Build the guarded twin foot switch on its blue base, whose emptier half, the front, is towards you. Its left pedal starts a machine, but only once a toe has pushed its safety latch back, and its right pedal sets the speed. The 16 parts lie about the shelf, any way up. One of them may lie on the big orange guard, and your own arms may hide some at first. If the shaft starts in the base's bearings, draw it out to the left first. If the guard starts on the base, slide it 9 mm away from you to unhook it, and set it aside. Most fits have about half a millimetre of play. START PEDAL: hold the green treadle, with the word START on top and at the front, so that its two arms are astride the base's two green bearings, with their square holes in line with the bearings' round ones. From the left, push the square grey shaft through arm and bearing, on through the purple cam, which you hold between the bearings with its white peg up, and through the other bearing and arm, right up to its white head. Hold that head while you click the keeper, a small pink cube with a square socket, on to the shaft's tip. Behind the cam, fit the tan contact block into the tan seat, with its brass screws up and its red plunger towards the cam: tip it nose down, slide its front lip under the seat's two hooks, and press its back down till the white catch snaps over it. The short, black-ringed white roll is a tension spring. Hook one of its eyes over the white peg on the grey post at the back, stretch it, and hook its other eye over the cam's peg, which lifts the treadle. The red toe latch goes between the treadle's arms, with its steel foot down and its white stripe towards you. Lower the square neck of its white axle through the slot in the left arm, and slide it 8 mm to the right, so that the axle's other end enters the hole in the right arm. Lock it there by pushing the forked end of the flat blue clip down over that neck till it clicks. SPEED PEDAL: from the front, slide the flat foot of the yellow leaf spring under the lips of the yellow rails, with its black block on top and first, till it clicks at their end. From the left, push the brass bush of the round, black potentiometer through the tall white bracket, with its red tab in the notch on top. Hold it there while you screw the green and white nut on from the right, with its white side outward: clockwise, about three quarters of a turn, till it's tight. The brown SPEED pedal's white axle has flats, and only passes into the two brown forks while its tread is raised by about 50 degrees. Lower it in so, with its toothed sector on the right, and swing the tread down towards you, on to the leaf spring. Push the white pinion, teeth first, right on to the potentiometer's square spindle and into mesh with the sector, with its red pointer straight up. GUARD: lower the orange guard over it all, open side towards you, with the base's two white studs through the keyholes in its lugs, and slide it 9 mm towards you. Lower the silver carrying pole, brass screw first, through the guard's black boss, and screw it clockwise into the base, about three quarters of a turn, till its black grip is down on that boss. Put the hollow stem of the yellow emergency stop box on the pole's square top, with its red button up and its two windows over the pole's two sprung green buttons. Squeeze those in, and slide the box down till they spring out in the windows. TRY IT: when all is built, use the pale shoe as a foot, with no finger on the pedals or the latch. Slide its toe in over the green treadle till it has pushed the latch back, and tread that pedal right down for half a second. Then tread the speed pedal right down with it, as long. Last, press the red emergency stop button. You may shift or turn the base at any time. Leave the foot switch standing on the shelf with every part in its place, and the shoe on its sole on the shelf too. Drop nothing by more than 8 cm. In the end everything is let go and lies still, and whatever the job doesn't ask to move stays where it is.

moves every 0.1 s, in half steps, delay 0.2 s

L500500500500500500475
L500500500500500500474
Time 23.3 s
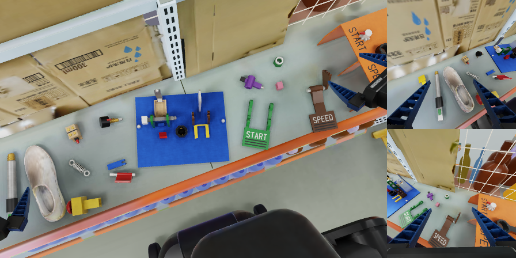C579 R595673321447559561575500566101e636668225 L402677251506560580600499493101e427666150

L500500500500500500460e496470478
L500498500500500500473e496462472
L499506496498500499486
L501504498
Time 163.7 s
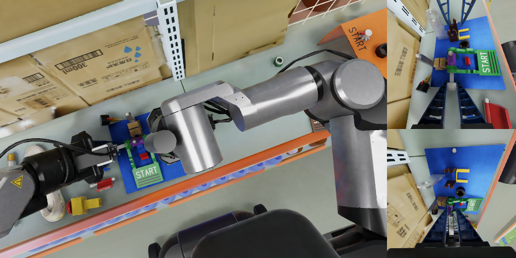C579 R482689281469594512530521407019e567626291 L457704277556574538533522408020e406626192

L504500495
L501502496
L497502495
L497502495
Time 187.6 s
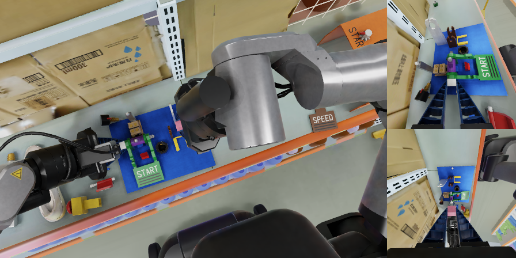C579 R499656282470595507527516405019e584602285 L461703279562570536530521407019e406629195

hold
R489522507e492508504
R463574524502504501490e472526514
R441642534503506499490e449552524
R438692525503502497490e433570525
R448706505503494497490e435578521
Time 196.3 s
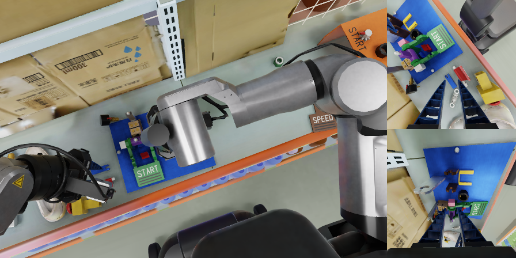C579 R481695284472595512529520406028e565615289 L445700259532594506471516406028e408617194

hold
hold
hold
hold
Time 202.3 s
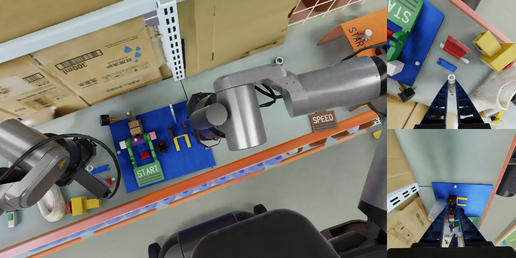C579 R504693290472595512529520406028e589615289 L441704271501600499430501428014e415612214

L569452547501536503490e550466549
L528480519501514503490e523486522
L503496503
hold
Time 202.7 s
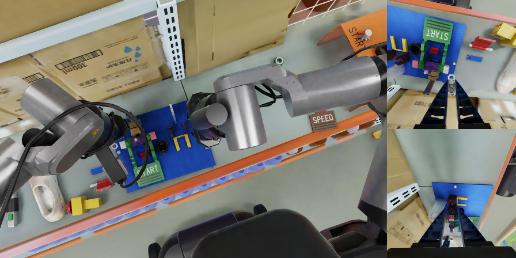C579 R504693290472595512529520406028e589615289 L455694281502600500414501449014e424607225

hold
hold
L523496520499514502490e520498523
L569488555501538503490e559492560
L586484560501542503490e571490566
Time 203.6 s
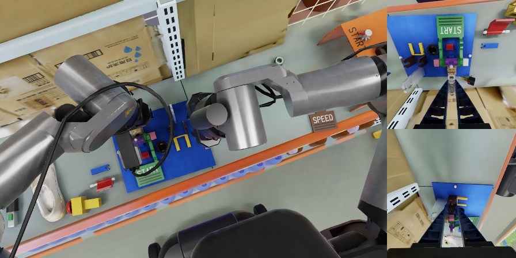C579 R504693290472595512529520406028e589615289 L467691290500600500405500470014e434605235

hold
L502500501501502498490
L501500503503506497490
L501506503
L500514500
L501516498
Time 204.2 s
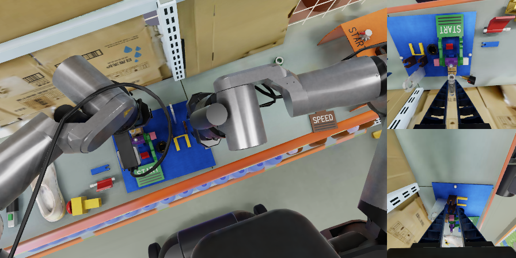C579 R504693290472595512529520406028e589615289 L467691290501600502404502472014e434605235

L501518498
L501516496
L501516496
L503510499
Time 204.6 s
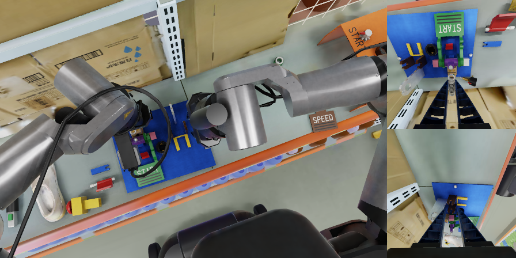C579 R504693290472595512529520406028e589615289 L467693290501600502404502472014e433606235

L504504495490500497490
L503500490483500495490
L503498490481498494490
L505498489481498494490
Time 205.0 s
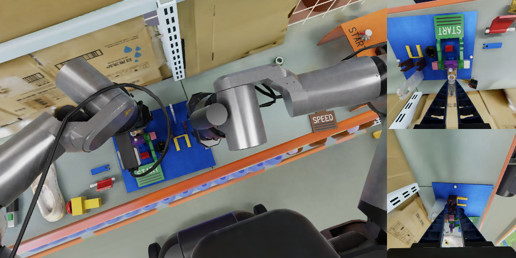C579 R504693290472595512529520406028e589615289 L468695289502600498404502472014e434607236

L505498489487500494490
L506500487495500496490e506490500
L505500489e505484497
L504498489
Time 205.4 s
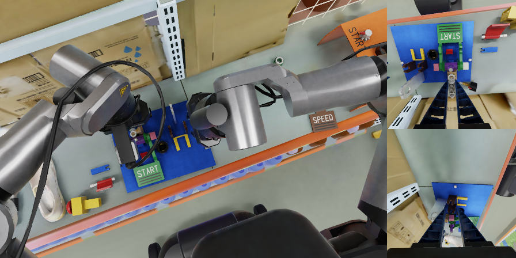C579 R504693290472595512529520406028e589615289 L468694288506599489404502472014e436609239

L504498489496500499490
L505498489
L505498489
L506496487
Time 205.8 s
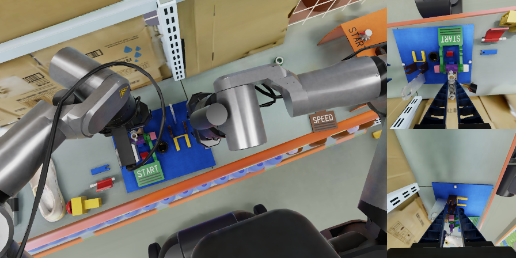C579 R504693290472595512529520406028e589615289 L468693287506599488404502471014e436607238

L504496489496500499490
L504498493
L504500495
L503500497
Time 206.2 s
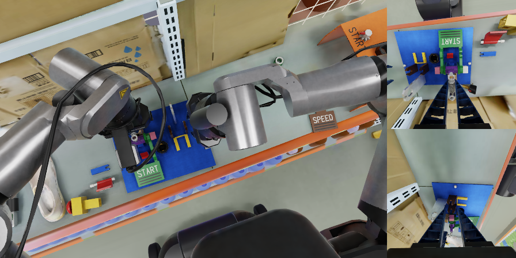C579 R504693290472595512529520406028e589615289 L469693286506599487404502471014e436606238

L503500497
L504500495
L504500495
L504500495
L504500495
L504500495
L504500495
L504500495
L503500497
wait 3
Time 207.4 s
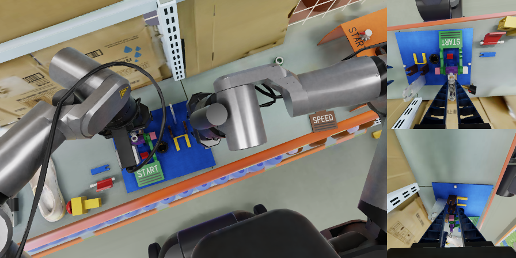C579 R504693290472595512529520406028e589615289 L469692285506599486404502471014e436606238

L501502496503500503490
L502502494506498506490
L501504496510500507490
L500506500513502506490
L500506500515502505490
L499506502515500505490
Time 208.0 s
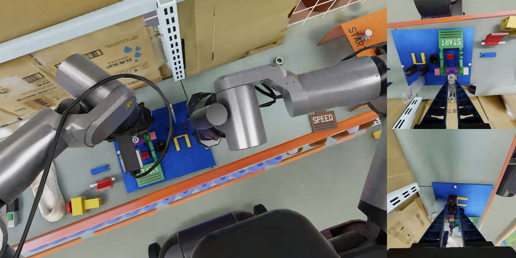C579 R504693290472595512529520406028e589615289 L469693285503600491405500470014e436605236

L499506502515500505490e481504486
L497506501515502505490e479510487
L500504500508502500490
hold
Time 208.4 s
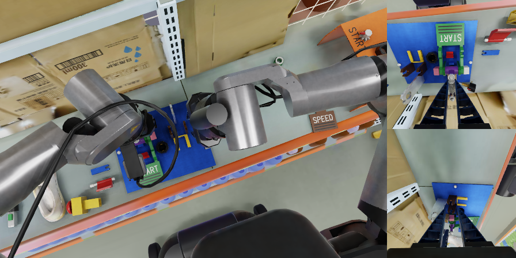C579 R504693290472595512529520406028e589615289 L469695285499600502404500470014e433604234

hold
hold
L498500506
L497500510498498499490
L497500510
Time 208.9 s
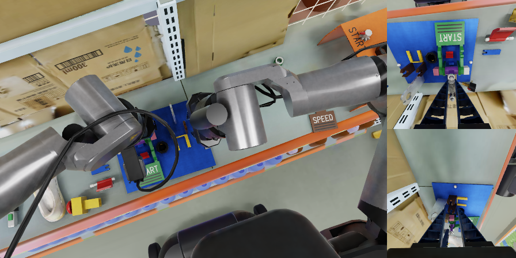C579 R504693290472595512529520406028e589615289 L469695285499600504404500471014e432604233

L498502508496500499490
L499502504496500499514
L499502502498498499512
L498502499500500500509
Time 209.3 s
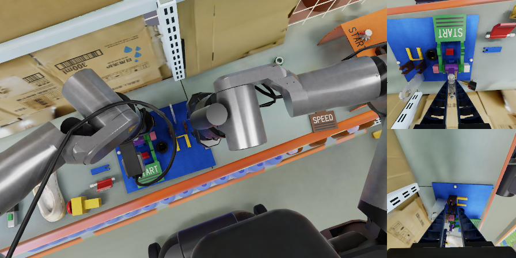C579 R504693290472595512529520406028e589615289 L469695287500600503404501470015e432605234

L497502503
L497500503
L497500503
L495488503
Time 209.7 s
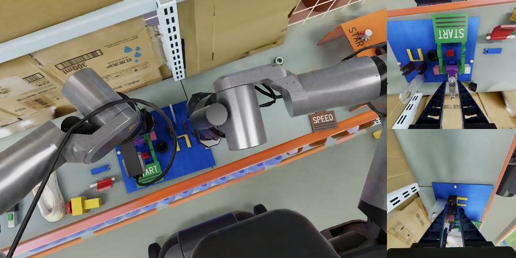C579 R504693290472595512529520406028e589615289 L469695286500600502404501470025e432605234

L494476505
L496468505
L496466507
L496476507
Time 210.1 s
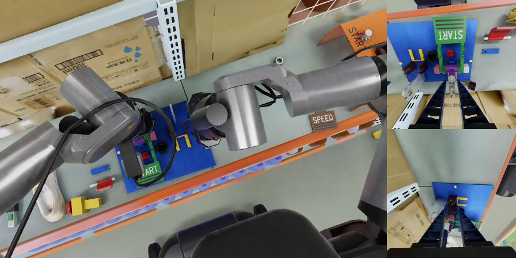C579 R504693290472595512529520406028e589615289 L469693286500600501404501471025e432605233

L496488507
L496496505
L496496505
L496496505
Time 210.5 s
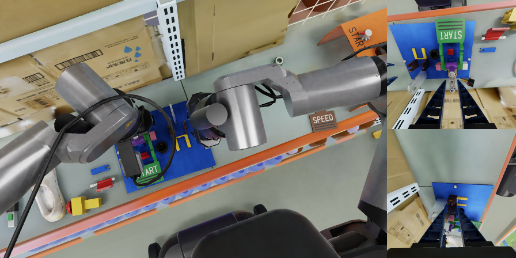C579 R504693290472595512529520406028e589615289 L469689286500600502404501471025e432603233

L497498503
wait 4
L495498494501492498500e494500494
L489492482500476494500e477498478
L482484465499460489500e463500459
L477480453500448485500e452500445
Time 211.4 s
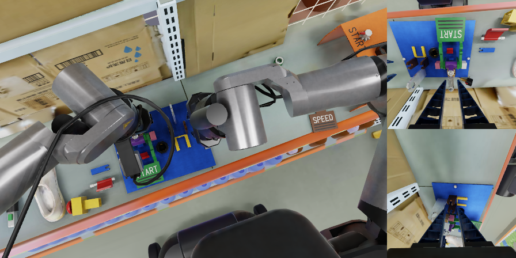C579 R504693290472595512529520406028e589615289 L468688286501600503406502465025e431603231

L476482450500446485500e452502439
L480484456500454487500e460502446
L489490469499472491500e476502463
L497498484499490496500e490502486
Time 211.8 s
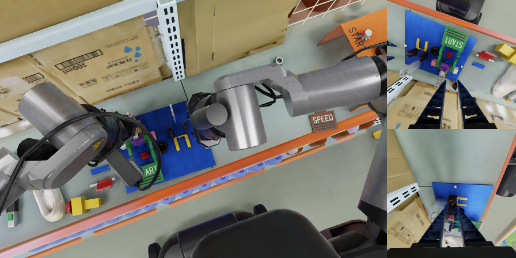C579 R504693290472595512529520406028e589615289 L462684276509599505428510431025e423602220

L502502494
L503502497
hold
hold
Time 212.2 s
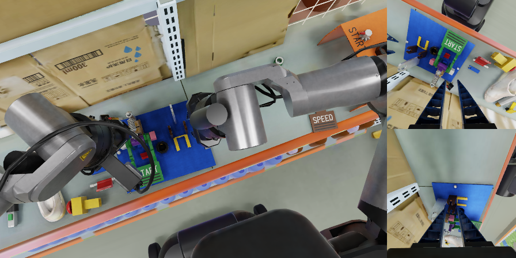C579 R504693290472595512529520406028e589615289 L462683275511599506432511428025e420603216

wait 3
L499504497498496499500e498502499
L490510491499484497500e491506489
L479520481498470493500e480510471
L470528470499458491500e473514454
L463534459497448489500e468516442
L463536451495442488500e468518434
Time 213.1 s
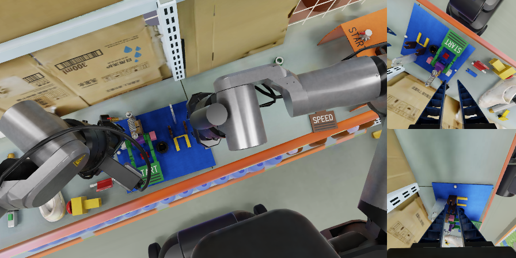C579 R504693290472595512529520406028e589615289 L458686271514599507449514415025e417604211

L463538444493438487500e472518428
L470536440494438486500e478514424
L474532442496440486500e484510424
L480528443495446488500e491508430
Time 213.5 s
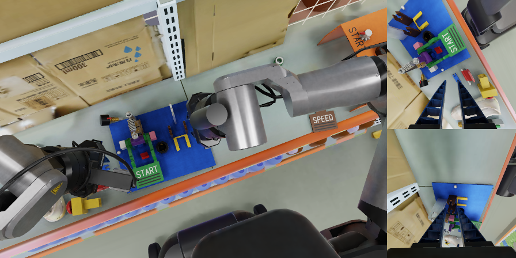C579 R504693290472595512529520406028e589615289 L452693261519597512493514401025e411607198

L486522452495456490500e495506444
L490516463494466492500e499504458
L495510477497480495500e500502475
L499504491498492499500e501500490
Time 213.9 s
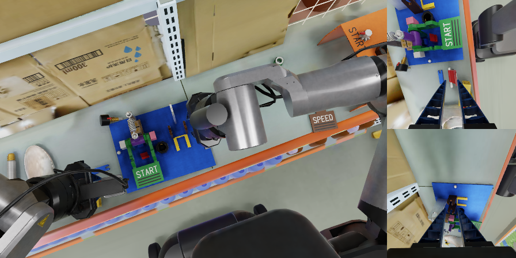C579 R504693290472595512529520406028e589615289 L449698251522596516527509404025e410609186

hold
hold
hold
hold
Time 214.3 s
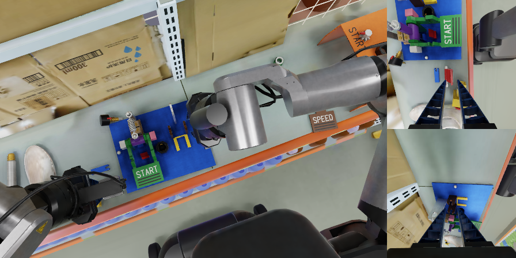C579 R504693290472595512529520406028e589615289 L449698250522596516531508405025e410609184

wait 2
L500506500504502501500
L502512501506502502500
L503510499
L503510499
L502512501
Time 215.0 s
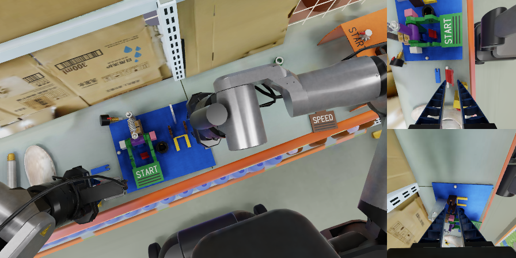C579 R504693290472595512529520406028e589615289 L449699251521596518529511405025e409609184

L503514499
L504512499
L504510499
L504510499
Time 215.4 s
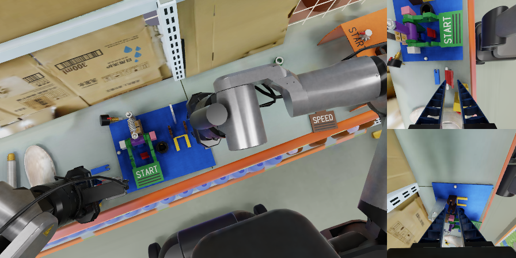C579 R504693290472595512529520406028e589615289 L449701251521596518529511405025e409609185

L503508499
L503504499500500500475
L501502498500500500475
L503502499499500497488
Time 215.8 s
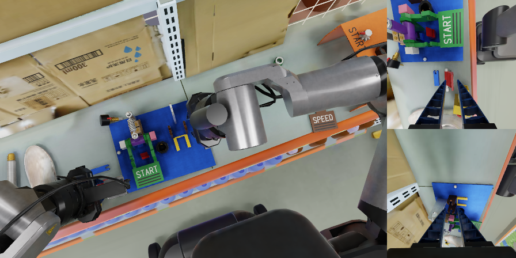C579 R504693290472595512529520406028e589615289 L449703251521596518529511405019e409610185

hold
L501502498500500500495
L501502498500500500495
L501490498
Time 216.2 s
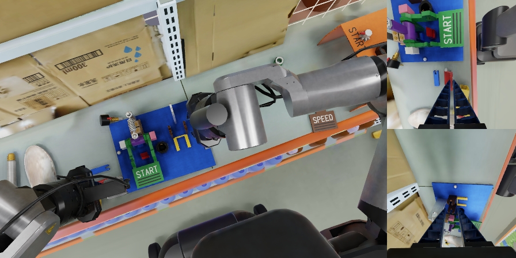C579 R504693290472595512529520406028e589615289 L449703251521596518529511405006e409610185

L501478498
L501478503
L501490503
hold
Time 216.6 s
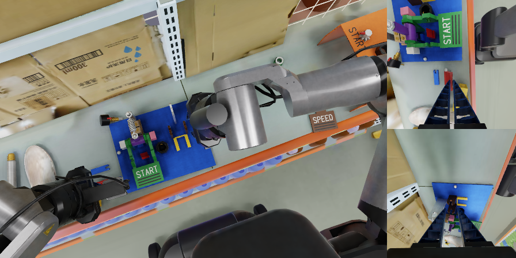C579 R504693290472595512529520406028e589615289 L449701251521596517529511405006e409609185

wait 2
L515480513499500497495e502496515
L546442540495498494495e507484552
L574408557493500496495e518470583
L567416546494502498495e522470572
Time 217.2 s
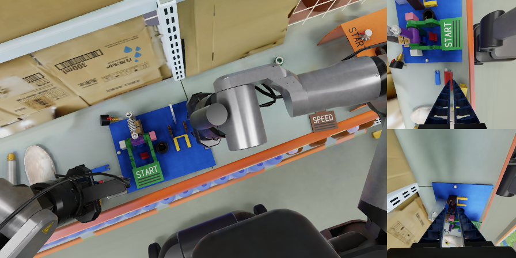C579 R504693290472595512529520406028e589615289 L452697252522596516531509405006e410608187

L535456523e512484535
L508488507
hold
hold
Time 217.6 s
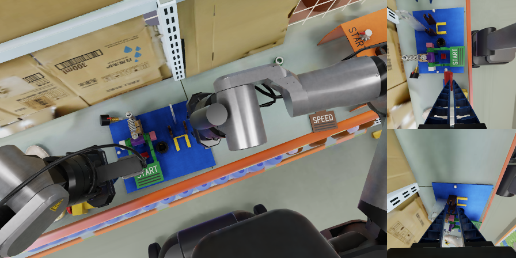C579 R504693290472595512529520406028e589615289 L462685259524596513530505405006e413604199

hold
L513506511498500499495e505500523
L546516535492500498495e519502573
L576526553488500498495e533506609
L569526541490502499495e534508592
L534514517e517506541
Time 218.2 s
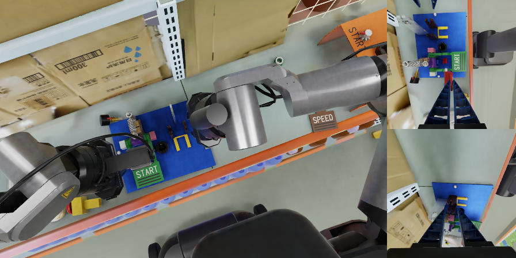C579 R504693290472595512529520406028e589615289 L468687264524597509531501405006e414604205

L505504504
hold
hold
hold
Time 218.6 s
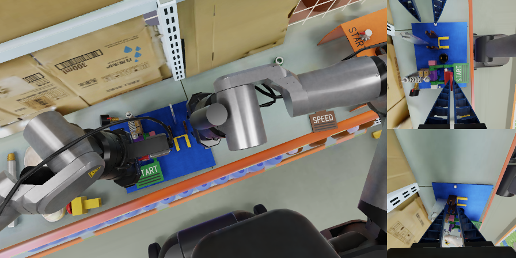C579 R504693290472595512529520406028e589615289 L474689268525597506530498405006e418605216

L498506499501500498495
L498508499
L498510499501498496495
L500510500
L498510499501500496495
L501510498
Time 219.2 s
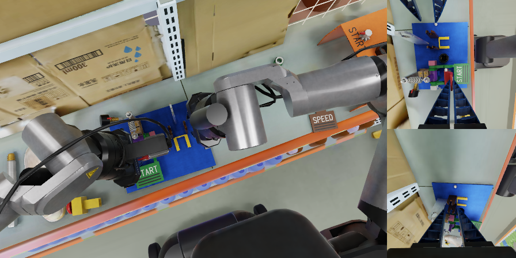C579 R504693290472595512529520406028e589615289 L474690268527596507531498405006e417606215

L499512497
L499512497501498496495
L498510499
L498508499
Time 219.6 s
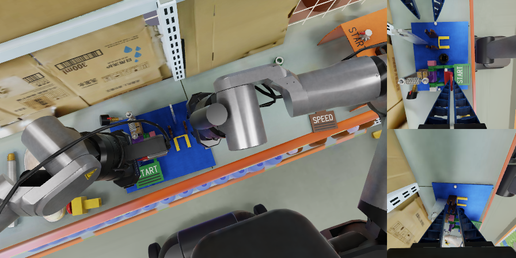C579 R504693290472595512529520406028e589615289 L474692268529596508531499405006e417607214

hold
hold
hold
hold
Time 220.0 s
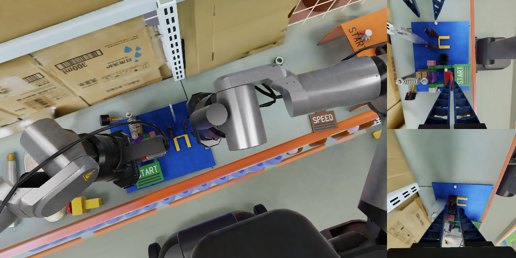C579 R504693290472595512529520406028e589615289 L474693268529595508531499405006e416608214

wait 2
L499500497
L499498497498500499495
L499504497
L498508499
L500506500
L500506500
L500508500
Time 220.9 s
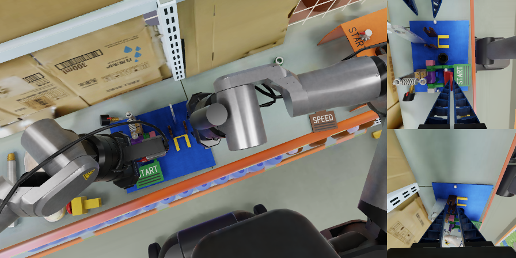C579 R504693290472595512529520406028e589615289 L474694267530595507531498405006e416608214

L501506498
L498504499
L496502499
L496502499
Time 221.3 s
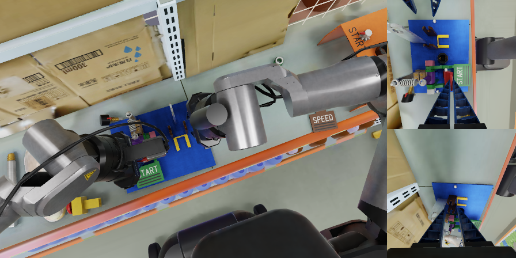C579 R504693290472595512529520406028e589615289 L474695267530595507531498405006e416609214

L494502498
L494502498
L492502498
L494504498499500504495
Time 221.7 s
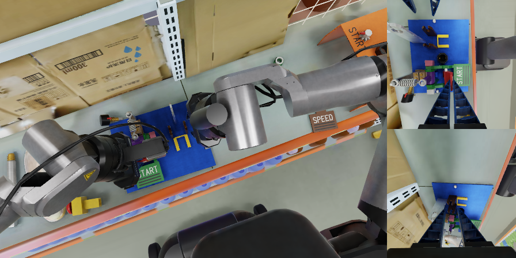C579 R504693290472595512529520406028e589615289 L474695267530595508531498405006e416609214

L498508499497500510495
L502508501497502510495
L502506501
L500506500
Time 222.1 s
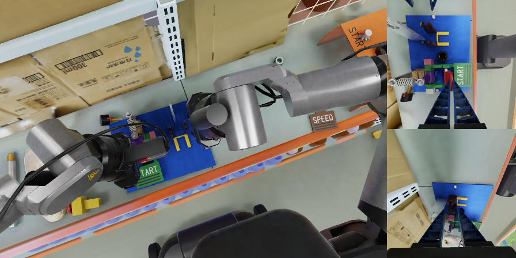C579 R504693290472595512529520406028e589615289 L473697267527596506531498405006e417609215

L500506500
hold
hold
hold
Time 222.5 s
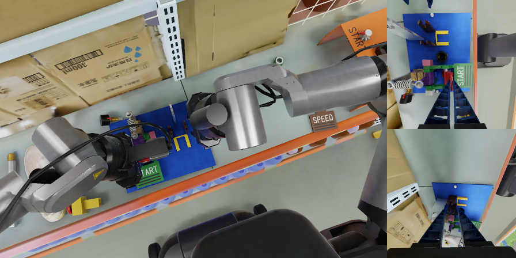C579 R504693290472595512529520406028e589615289 L473698267525597506531498405006e417609217

hold
L500500500503500499495
L502498501506500495495
L504498501
L508498502
L508498502
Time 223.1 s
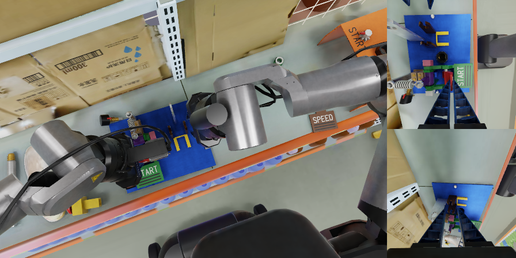C579 R504693290472595512529520406028e589615289 L474698267527596508531499405006e417609216

L510498503499500502495
L511498504
L511498504501502503495
L508498502
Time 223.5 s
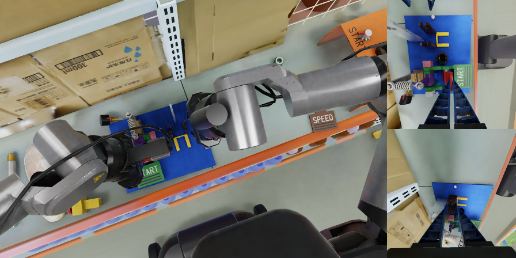C579 R504693290472595512529520406028e589615289 L475698267526596508532499405006e417609216

L504498501
hold
hold
hold
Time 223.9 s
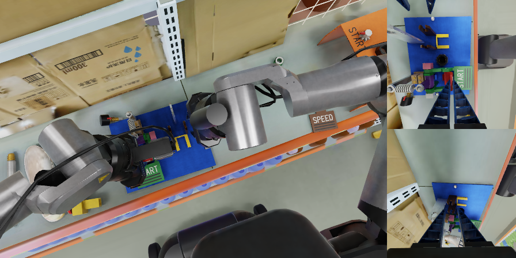C579 R504693290472595512529520406028e589615289 L476698268525596508531500405006e418609218

hold
hold
L500500500
L500500500500500500514
L500500500500500500511
L500500500500500500508
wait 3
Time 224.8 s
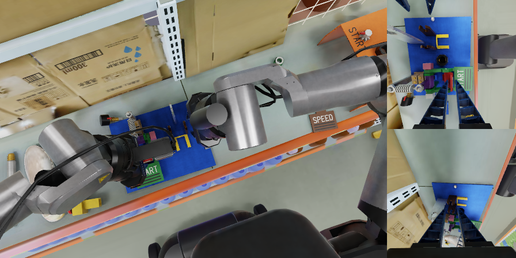C579 R504693290472595512529520406028e589615289 L476698268525596508531500405016e418608217

L496490499
L492478498
L490470499
L494476500
L497488503
L497496501
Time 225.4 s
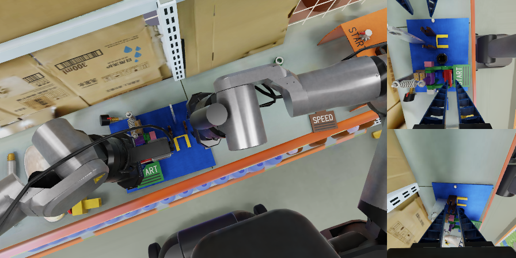C579 R504693290472595512529520406028e589615289 L475694267525596508531500405016e418607216

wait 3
Le499500497
L497498501502506501500e497502497
L494496500504516499500e495504494
L492494500504522499500e492506491
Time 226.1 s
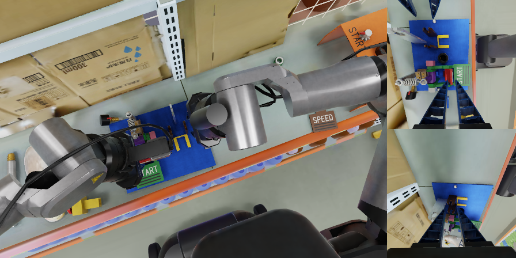C579 R504693290472595512529520406028e589615289 L475693267525596508529501404016e417607215

L490492499506526500500e491508489
L488492498509532499500e490510486
L486492498509536499500e488510484
L484490497510536501500e488512484
